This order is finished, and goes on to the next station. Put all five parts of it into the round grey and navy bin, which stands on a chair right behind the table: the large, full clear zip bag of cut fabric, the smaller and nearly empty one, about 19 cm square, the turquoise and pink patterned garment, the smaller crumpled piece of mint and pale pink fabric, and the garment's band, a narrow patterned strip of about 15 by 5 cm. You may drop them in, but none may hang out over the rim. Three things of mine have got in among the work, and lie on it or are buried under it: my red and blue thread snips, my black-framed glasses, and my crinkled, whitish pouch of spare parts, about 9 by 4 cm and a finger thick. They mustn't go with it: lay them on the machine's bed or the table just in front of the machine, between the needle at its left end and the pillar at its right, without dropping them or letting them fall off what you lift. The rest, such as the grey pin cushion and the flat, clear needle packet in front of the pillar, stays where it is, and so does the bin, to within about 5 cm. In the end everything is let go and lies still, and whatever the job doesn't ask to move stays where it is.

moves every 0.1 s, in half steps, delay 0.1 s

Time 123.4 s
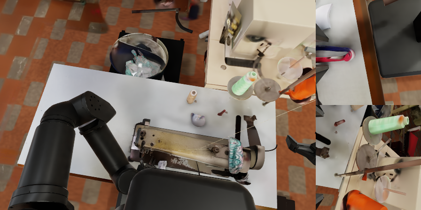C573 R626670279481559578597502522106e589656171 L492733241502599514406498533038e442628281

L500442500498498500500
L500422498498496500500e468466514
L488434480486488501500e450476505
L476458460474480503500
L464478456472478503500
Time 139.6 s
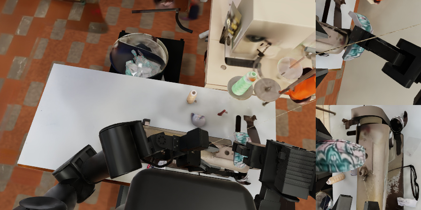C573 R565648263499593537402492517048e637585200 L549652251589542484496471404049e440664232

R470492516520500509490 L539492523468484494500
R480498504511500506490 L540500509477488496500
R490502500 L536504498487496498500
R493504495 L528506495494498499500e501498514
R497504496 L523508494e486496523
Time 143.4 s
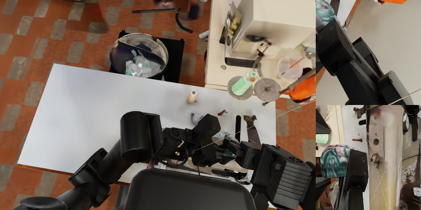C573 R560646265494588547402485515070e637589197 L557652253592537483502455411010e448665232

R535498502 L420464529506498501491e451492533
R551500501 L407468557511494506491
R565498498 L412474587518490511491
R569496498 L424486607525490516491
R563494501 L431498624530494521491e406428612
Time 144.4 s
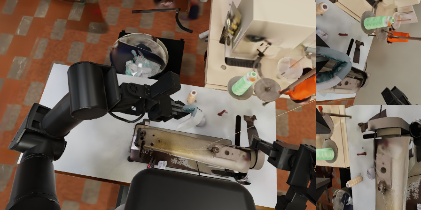C573 R580644266495588547402486515070e633608180 L523648291579561502512487402010e416640262

L427532625532496531492
L432532620532496529492
L436538617529498527492
L437542613529498527492e480444514
L435548613529498527492e488454512
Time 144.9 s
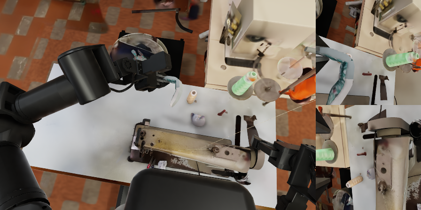C573 R581644265495588547402486515070e633608180 L505658324560576525513521403010e405620270

L435550613530498529492
L436556609530496529492
L442558606529498527492
L444562604527498526492
L442562604527498528492
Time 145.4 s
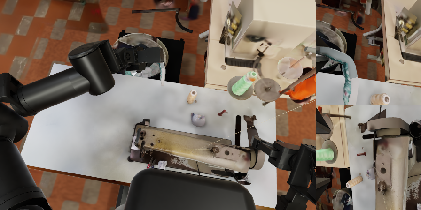C573 R581645265495588547402486516070e633608180 L490671352541578548506550413010e406616273

L442562604529498527492e528498521
L442560606529498527492e537500524
L438558609529496527492
L442558608529496527492
L445560601527498526492
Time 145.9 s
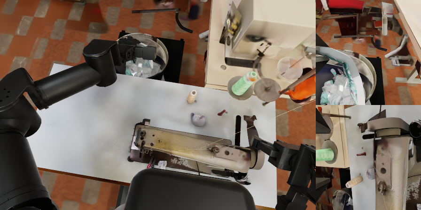C573 R581645265495588547402486516070e633608180 L476686380522569569493572431010e416618278

L446560597525498526492
L451550580520496521492
L463542564517498517492
L475528543512498512492
Re498510500 L482520526505498507492
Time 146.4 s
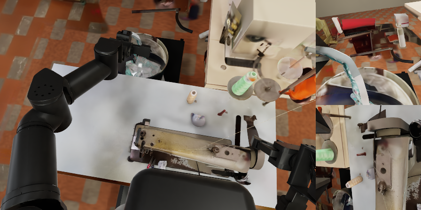C573 R581645265495588547402486516070e633608180 L465697399510558581481581444010e432624282

Re498510500 L494508513
R498496502 L495504505
hold
hold
hold
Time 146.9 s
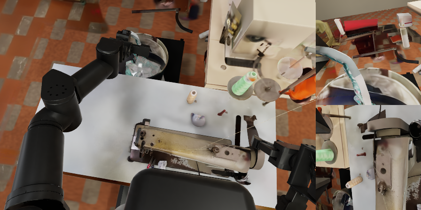C573 R581645265495588547402486516070e633609180 L465698400510557581481581445010e437625282

hold
hold
L500500500500500500540
L500500500500500500540
L500500500500500500540
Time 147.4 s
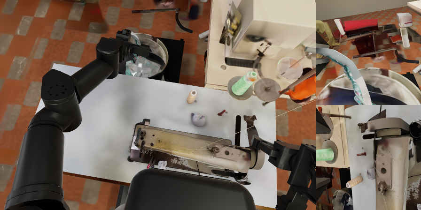C573 R581645265495588547402486516070e633609180 L465698400510557581481581445036e437625282

L500500500500500500525
L500500500500500500512
L500500500500500500505
hold
hold
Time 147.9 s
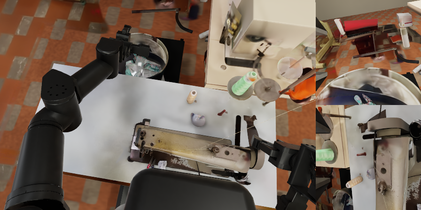C573 R581645265495588547402486516070e633609180 L465698400510557581481581445060e437625282

hold
hold
hold
hold
hold
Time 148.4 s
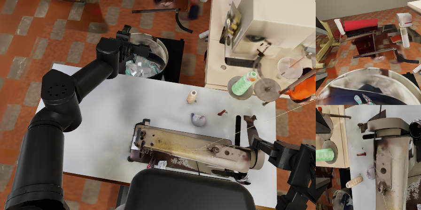C573 R581645265495588547402486516070e633609180 L465698400510557581481581445060e437625282

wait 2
L497498492497496496500
L495498485494490491500
L488498470484478480500
L484498456479468471500
L483492448475462464500
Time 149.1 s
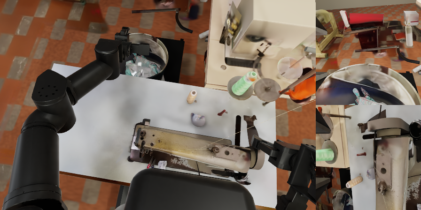C573 R581645265495588547402486516070e633609180 L462697395505564577499577436060e431625281

L481494442472458460500
L482492444472458460500
L484494444471458461500
L482492444471458461500
L482492446472458460500
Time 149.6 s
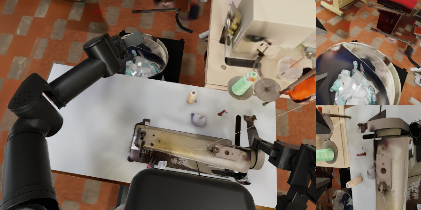C573 R581645265495588547402486516070e633609180 L458697380504581559549549428060e422625278

L480492447472456460500
L480492445472456460500
L483492448475460464500e475502486
L481494451476464468500e475502484
L480494467484474479500
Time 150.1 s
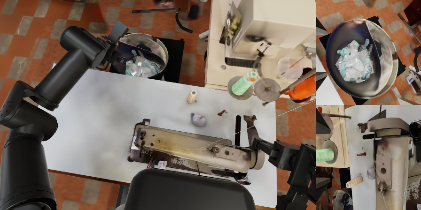C573 R581645265495588547402486516070e633609180 L454695366515590541583511446060e417626274

L486496480489482486500
L496500489495492493500
hold
hold
hold
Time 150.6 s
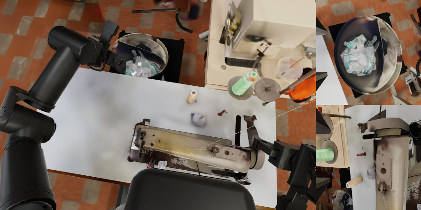C573 R581645265495588547402486516070e633609180 L452695363517591539588504452060e415627273

hold
hold
hold
hold
hold
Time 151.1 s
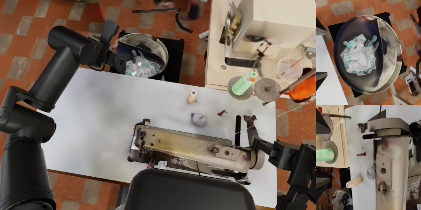C573 R581645265495588547402486516070e633609180 L453695363517591539588504452060e415627273

hold
hold
hold
hold
hold
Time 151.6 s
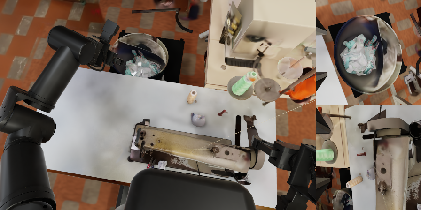C573 R581645265495588547402486516070e633609180 L453695363517591539588504452060e415627273

done
